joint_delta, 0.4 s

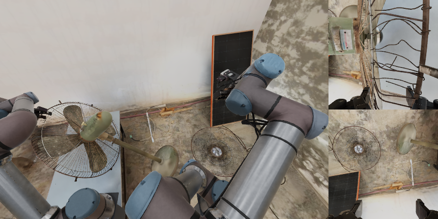R joints 45 -126 109 -93 -70 -41, 375 -367 803, 47 2 -88, 1 100 2, 88. L joints 131 -47 63 -106 -121 33, 578 806 522, 35 -40 -85, -8 89 -45, 63. Camera -129 -56 1294, 68 -1 -73, -4 -100 -3

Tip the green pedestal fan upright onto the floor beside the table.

L450396614443527448458
